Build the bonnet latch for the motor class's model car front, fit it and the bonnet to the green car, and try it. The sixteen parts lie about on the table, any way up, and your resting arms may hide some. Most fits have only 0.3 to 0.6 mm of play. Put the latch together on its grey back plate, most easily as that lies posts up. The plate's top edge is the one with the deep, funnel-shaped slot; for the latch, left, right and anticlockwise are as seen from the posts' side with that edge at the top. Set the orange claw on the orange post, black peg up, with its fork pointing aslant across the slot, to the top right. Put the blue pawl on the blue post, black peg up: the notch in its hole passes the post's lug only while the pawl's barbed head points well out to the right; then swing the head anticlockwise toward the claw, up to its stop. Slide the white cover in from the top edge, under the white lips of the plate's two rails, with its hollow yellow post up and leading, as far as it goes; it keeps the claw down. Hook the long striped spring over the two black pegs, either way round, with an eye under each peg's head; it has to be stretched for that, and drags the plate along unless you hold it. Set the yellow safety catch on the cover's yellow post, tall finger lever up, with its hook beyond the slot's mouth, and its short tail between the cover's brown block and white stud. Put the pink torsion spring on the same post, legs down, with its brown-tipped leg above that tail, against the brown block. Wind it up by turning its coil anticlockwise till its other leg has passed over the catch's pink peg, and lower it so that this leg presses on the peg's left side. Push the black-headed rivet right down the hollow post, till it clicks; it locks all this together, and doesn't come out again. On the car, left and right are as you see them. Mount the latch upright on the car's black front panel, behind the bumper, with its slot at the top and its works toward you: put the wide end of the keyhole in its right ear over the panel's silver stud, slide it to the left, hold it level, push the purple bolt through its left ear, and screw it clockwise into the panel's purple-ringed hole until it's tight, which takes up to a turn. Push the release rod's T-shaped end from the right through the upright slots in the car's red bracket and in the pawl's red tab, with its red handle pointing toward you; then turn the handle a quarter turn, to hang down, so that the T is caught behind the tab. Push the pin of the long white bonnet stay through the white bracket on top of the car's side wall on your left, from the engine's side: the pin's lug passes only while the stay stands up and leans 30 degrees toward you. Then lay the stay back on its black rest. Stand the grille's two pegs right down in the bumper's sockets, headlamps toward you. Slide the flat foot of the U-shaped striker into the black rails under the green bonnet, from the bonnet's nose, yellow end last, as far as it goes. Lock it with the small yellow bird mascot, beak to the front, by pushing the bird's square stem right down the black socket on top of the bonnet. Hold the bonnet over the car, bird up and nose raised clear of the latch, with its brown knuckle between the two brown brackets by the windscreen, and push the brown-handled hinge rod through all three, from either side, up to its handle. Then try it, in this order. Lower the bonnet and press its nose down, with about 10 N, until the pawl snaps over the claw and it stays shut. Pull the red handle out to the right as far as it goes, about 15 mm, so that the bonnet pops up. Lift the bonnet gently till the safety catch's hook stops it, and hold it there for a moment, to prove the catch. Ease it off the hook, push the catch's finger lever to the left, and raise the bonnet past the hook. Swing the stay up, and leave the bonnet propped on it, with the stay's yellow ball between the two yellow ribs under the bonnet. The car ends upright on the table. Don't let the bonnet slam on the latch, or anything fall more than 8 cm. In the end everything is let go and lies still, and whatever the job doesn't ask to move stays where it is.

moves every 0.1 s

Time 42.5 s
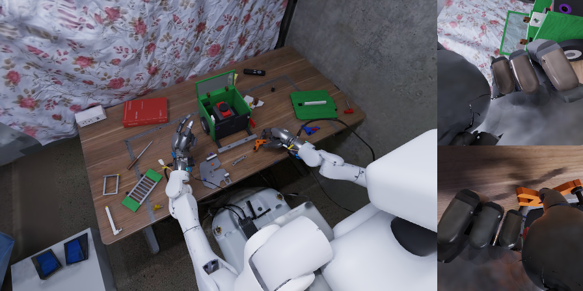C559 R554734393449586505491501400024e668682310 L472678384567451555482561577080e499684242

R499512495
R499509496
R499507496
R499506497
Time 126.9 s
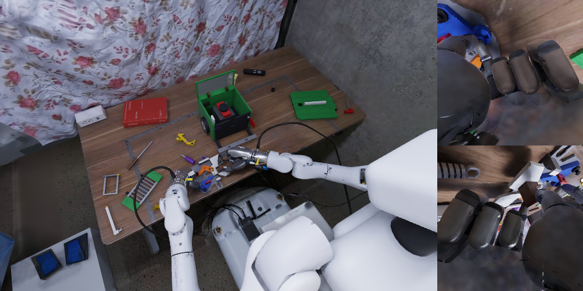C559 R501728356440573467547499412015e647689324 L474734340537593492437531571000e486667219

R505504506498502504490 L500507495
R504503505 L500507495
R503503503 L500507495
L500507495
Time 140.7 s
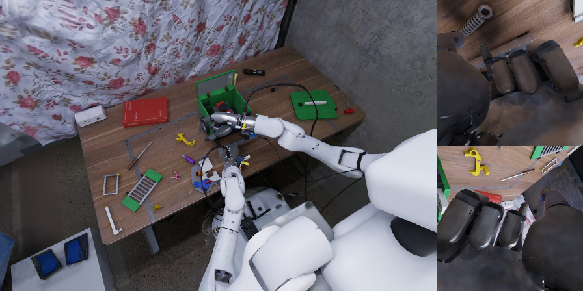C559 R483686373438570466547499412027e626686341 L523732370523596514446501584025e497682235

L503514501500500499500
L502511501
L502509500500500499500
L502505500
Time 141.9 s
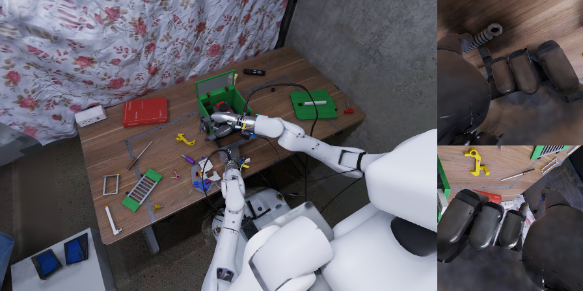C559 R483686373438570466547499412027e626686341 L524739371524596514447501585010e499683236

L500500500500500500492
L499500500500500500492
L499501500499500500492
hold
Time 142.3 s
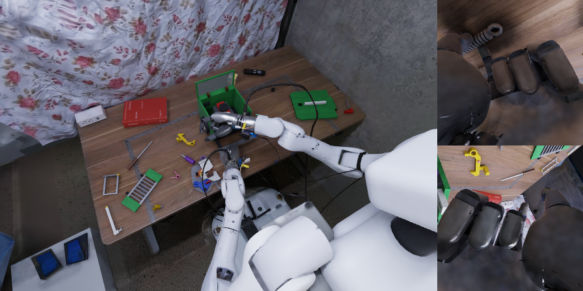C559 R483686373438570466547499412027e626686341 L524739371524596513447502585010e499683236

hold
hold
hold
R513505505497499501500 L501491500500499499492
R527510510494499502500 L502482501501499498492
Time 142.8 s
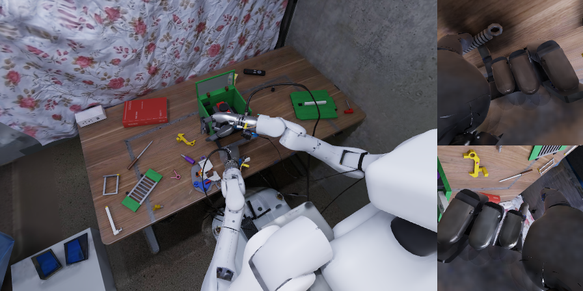C559 R485686372437569464548498412027e628686340 L524739371524596513446503584010e499683236

R535515516494500502500 L502476502
R523510511496500501500 L500485501
R523509510496501501500 L504492504502498495492
R528509510495500502500 L509495507503496491492
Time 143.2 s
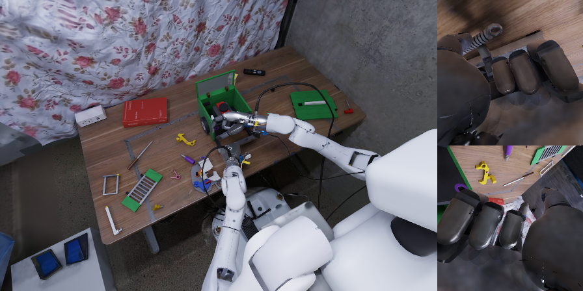C559 R497691377435564458548492413027e638687337 L527732373530594516445503583010e500683236

R534515514494500502500 L511495508503495489492
R523511510496500501500 L507498505502497493492
R523512510496500501500 L506499505502497493492
R528510510495499502500 L510498507503496490492
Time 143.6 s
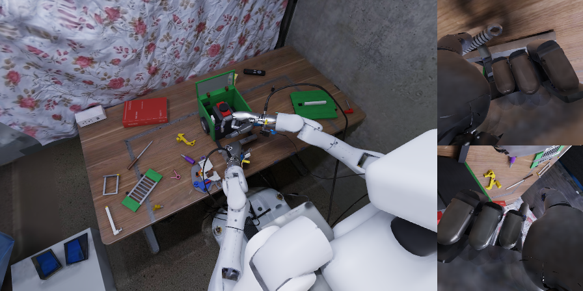C559 R507694381434559453550488414027e647686335 L531730376541589521442508581010e504685236

R535516515494500502500 L513497508503496489492
R524511511496501501500 L508499505502497493492
R523512511496501501500 L507498505503497493492
R528511510495499502500 L510498507503496490492
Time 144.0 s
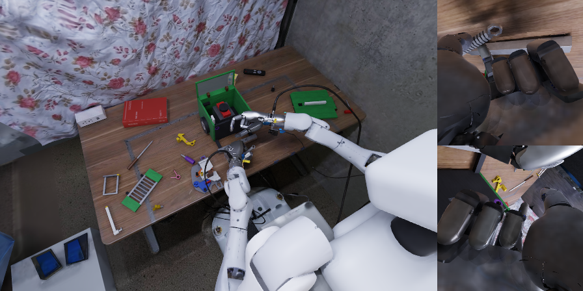C559 R517698385433554449550483415027e653685332 L535729378550582527439512578010e509687237

R535516514494500502500 L512498508503496489492
R524511511496501501500 L507499505502497493492
R523511510496500501500 L507499505502497493492
R528510510494499502500 L510498507503496491492
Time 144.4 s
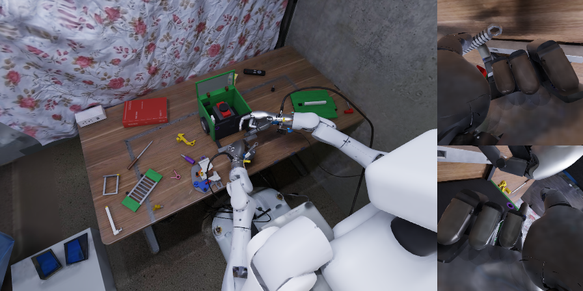C559 R528702388431548445552479417027e658683331 L539728381559574532437517576010e514688237

R534516515494500501500 L513498508503496489492
R523511510496501501500 L508499504502497493492
R523510510496501501500 L507499505502497493492
R528510510495499503500 L510498507503496490492
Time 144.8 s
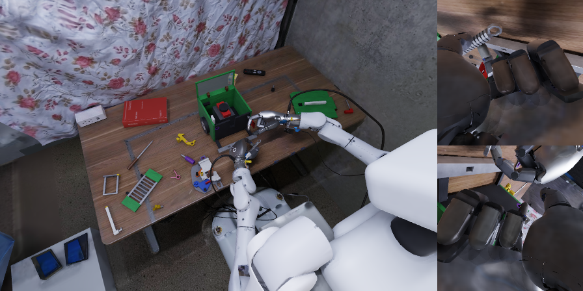C559 R536706391431543442552475418027e661682330 L543727384565567537436521574010e518689238

R535515514494500502500 L513498508503496489492
R523511510496500501500 L508499505502497493492
R523510510496500501500 L508499505502497493492
R528510511495500502500 L511498507503496490492
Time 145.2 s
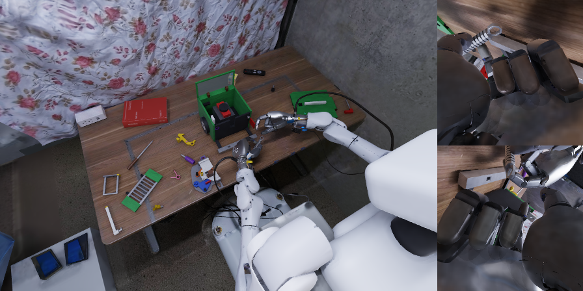C559 R549711396430536438554470421027e663681331 L547726387571555543436527572010e524690240

R534514516494501502500 L513498508503496489492
R522509511496500502500 L509499504502497493492
R520508510497500501500 L509499504502497493492
R522506510497500502500 L510499505503497492492
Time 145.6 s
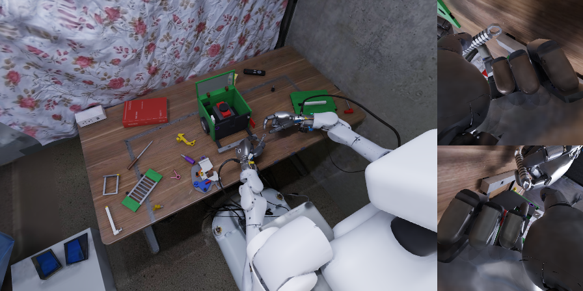C559 R559715399429530436555466424027e663680332 L551725390575545549436532570010e528690241

R523508511496500502500 L510499505502497492492
R519507510497500501500 L508500504501498494492
R514505509498500501500 L507499503502498495492
R509502506 L505499502501499497492
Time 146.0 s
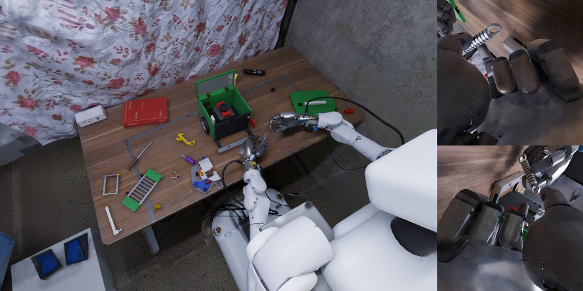C559 R566718402429526434556464425027e662680335 L554725391577537552436536568010e532690243

R503500504 L506499503501499495492
R500498501 L507498504502498494492
R499498500 L506498505502498495492
R499498500 L506498505502498495492
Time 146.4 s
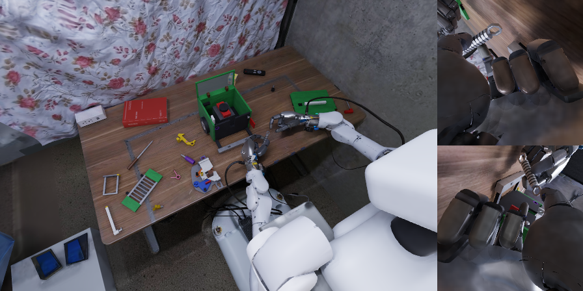C559 R567718403429526435556464425027e662680335 L556724393578531554438539568010e534690244

R499498500 L506498505502498495492
L507498504502498495492
L505498503501498496492
L503499501
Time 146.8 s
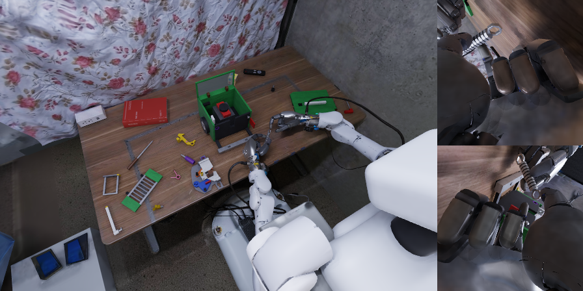C559 R566718403429526434556464425027e662680335 L558724394578525557438541567010e536690246

hold
hold
hold
R495502497499500500500
R490504495
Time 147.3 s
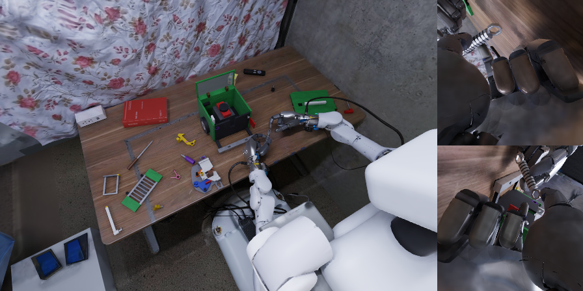C559 R565718402429526435556464425027e662680335 L559724394578525557438541567010e537690246

R489505494498499500500
R490505495
R492504496498499500500
R496503498
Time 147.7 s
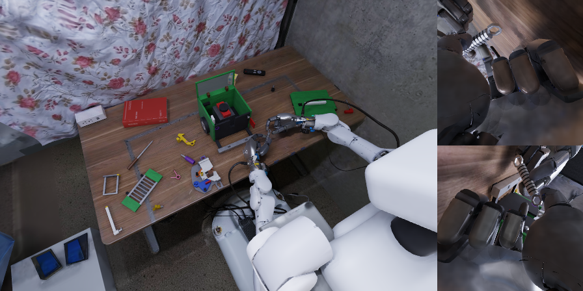C559 R562719400430524433557463427027e660681335 L559724394578525557438542567010e537690246

R496503497
R495503496
R494503495
R496503495
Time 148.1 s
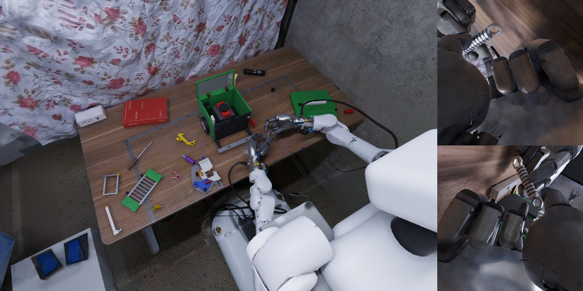C559 R560719399430524433557463427027e659681334 L559724394578525557438542567010e537690246

R498503496
R499503498
R499503499500500499471
R500502499500500499471
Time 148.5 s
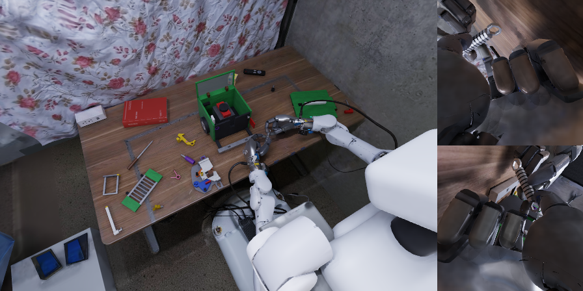C559 R560720398430524433557462427011e660681334 L558724394578525557438542566010e537690246

R500502500500501499491
R501502501500501499491
R501502501500500500492
hold
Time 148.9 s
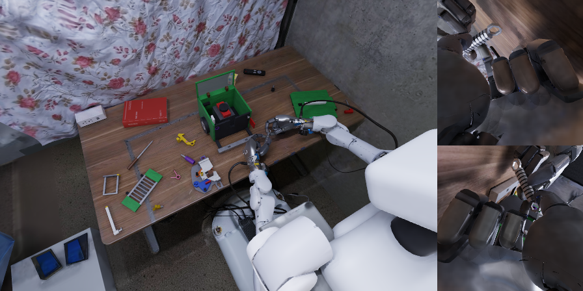C559 R560720398430524433557463427010e660681334 L559724394578525557438542567010e537690246

hold
hold
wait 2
L500499501500500500521
L500499501500500500521
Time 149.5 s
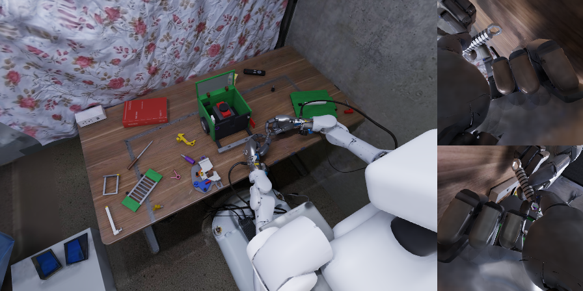C559 R560720398430524433557463427010e660681334 L559724394578525557438542567011e537690246

L500499501501500500514
L498501500
L497503500
L497503500
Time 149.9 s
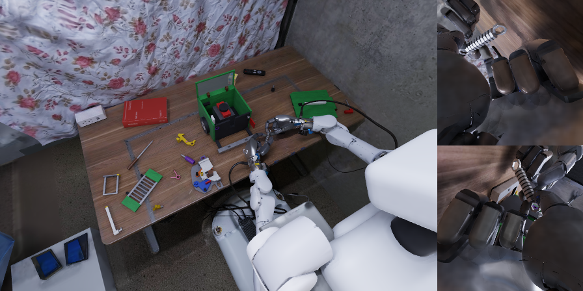C559 R560720399430524433557462427010e659681334 L559723394579524557439541567025e537690246

L497502501
L492501496
L487499493
L485499492
L489502495
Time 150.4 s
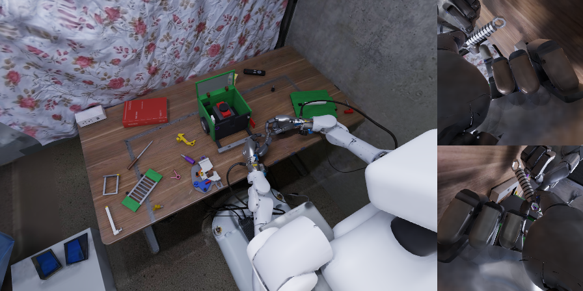C559 R560720399430524433557462427010e659681334 L557721392579523557439541568025e536690243

L490504495
L490503495
L489502495
L490502495
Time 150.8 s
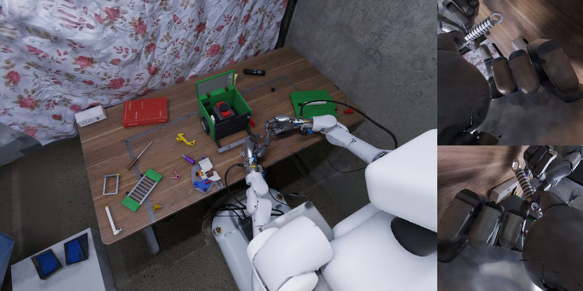C559 R560720399430524433557462427010e659681334 L555721390579523557439541568025e535690241

L489503495
L490503495
L492504497
L494504499
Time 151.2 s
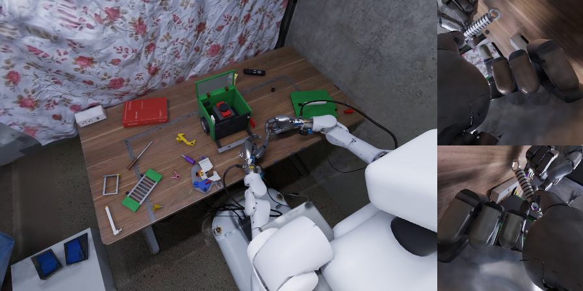C559 R560720399430524433557462427010e659681334 L553720389579524557439541568025e534689240

L495504500
L495504500
L495504500
L495504499
L497503500
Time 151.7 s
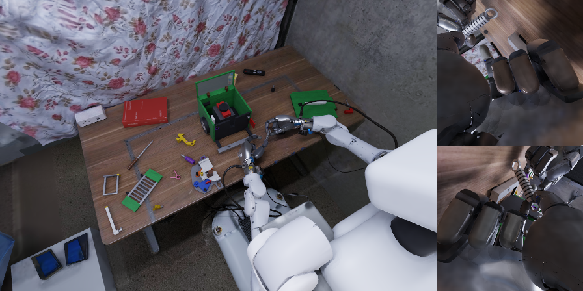C559 R560720399430524433557462427010e659681334 L552721389578524557438541567025e533689240

L498502500
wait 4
R493499488507496499492 L487496494498506505500
R486498476514492499492 L475491489496512510500
R483496469516490500492 L464488489497513513494
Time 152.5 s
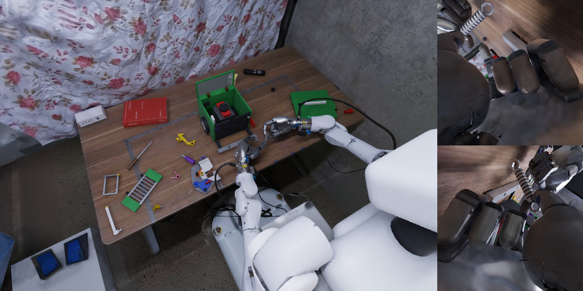C559 R556720393435534432561471426010e660681334 L547720385582533546443539572025e526689238

R484497468516490499492 L465490489498513513494
R484497469517490499492 L466494488498513513494
R483496469517489500492 L466495489498513513500
R483496469516489500492 L466496489498514513495
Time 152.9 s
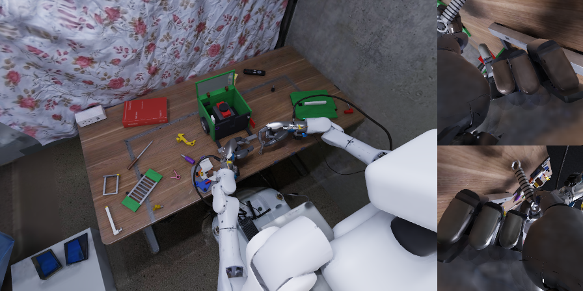C559 R550720381445551434571487431010e660682333 L534719380582549528453533582017e509687238

R483495469516490499492 L466496489498514513500
R483494470517490500492 L465498489497513513500
R483495468517489500492 L466499489497513513500
R483496468516489500492 L467500489497513513495
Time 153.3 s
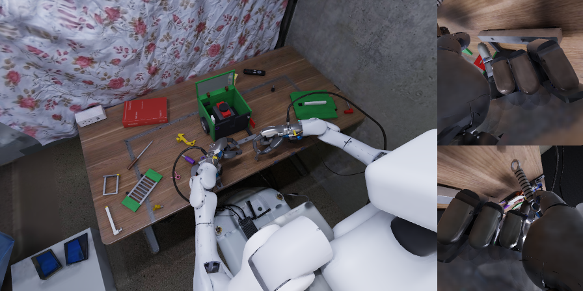C559 R543719369455568441580501440010e660682333 L522719374576564509464530588011e493681241

R483494469516490500492 L467501489497514513495
R483494469517490500492 L467502489497514512500e463479515
R482494468517490500492 L466502490497513512500
R482494467516489500492 L468505488497514513495
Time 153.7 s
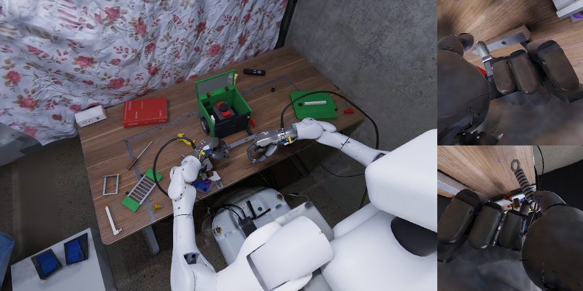C559 R537718358464581454588513454010e659682332 L509720369564577492477529593003e480674247

R482494468516489500492 L470505488497514513495
R482494469516490500492 L469506489497514513500
R482493468516490500492 L469507489497514512500
R482493468516489500492 L468509489496514512500
